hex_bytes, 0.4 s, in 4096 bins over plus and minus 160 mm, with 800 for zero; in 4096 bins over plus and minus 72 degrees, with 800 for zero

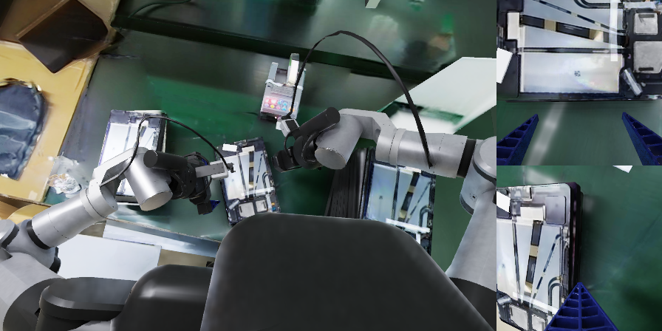R 90 824 198, -40 92 6, 89 37 28, 0. L -99 821 146, 44 89 11, 23 1 -97, 103. Camera 895, 0 97 24, 100 0 0

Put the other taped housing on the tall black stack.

7E282A8DD800800800FFF7BC7FA8D8800800800000
